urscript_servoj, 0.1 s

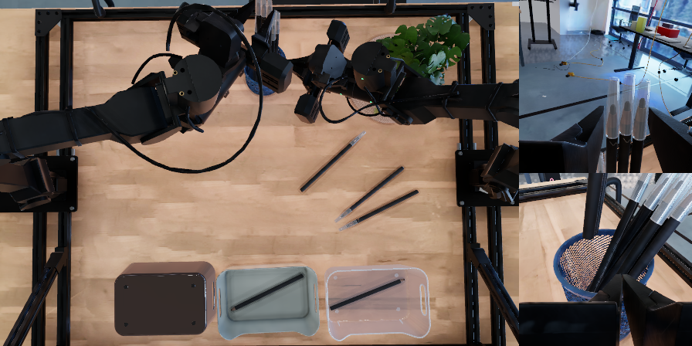R joints -30 104 41 41 -6 -3, 225 -44 106, 37 85 -37, 92 -40 0, 0. L joints 18 98 69 17 -38 -15, 247 9 281, 81 -56 -17, -54 -83 12, 29. Camera -19 12 859, 4 1 -100, -2 -100 -1
servoj([-0.5264, 1.8152, 0.7153, 0.7161, -0.1088, -0.0552]) # right
rq_move(255) # right
servoj([0.3080, 1.7121, 1.1991, 0.3004, -0.6626, -0.2634]) # left
rq_move(163) # left

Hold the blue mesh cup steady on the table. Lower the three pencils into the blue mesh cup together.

servoj([-0.5259, 1.8128, 0.7176, 0.6860, -0.1063, -0.0636]) # right
rq_move(253) # right
servoj([0.2993, 1.7474, 1.1285, 0.4053, -0.6721, -0.2707]) # left
rq_move(255) # left
